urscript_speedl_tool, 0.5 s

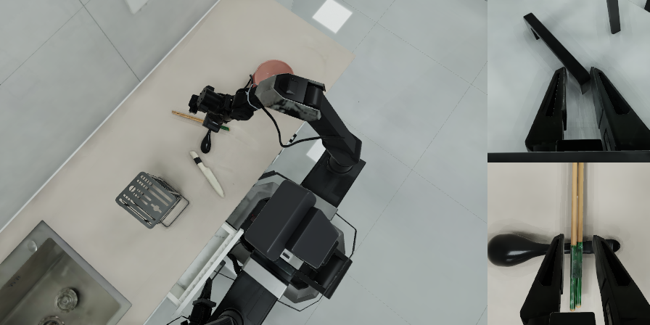R -125 921 344, -50 85 18, 34 0 94, 20. L -134 1123 -246, 21 46 86, -47 82 -33, 20. Camera 995, 0 98 20, 100 0 0

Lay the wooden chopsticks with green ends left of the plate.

speedl(in_tool([0.000, 0.002, 0.094, 0.01, 0.00, 0.01]), a=5) # right
rq_move(171) # right
speedl(in_tool([0.000, 0.000, 0.000, 0.00, 0.00, 0.00]), a=5) # left
rq_move(255) # left
